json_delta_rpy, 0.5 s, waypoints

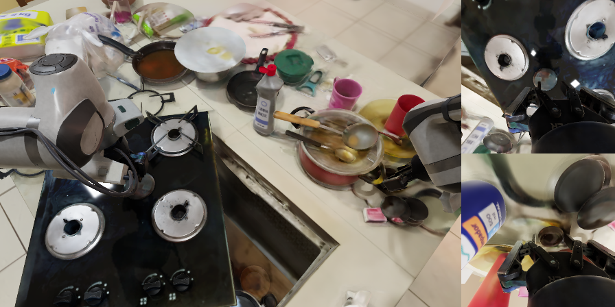R 569 -437 12, 28 20 -94, -60 80 -1, 74. L 490 267 111, -2 -4 -100, 8 100 -4, 54. Camera 148 2 748, 55 2 -84, 4 -100 0

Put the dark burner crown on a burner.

{"right": {"position": {"x": -2.5, "y": 0.2, "z": 0.1}, "rotation": {"roll": 0.0, "pitch": 0.1, "yaw": 0.0}}, "left": {"position": {"x": 1.5, "y": -9.8, "z": -6.1}, "rotation": {"roll": 2.3, "pitch": -1.1, "yaw": -3.9}}}
